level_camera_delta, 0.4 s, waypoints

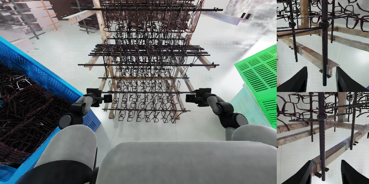R 346 442 409, -14 59 80, -1 -80 59, 34. L -230 444 407, 14 59 79, 0 80 -60, 32. Base. Camera 974, 0 72 70, 100 0 0

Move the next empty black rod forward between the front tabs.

R498502499500500501501 L500503499499500500501
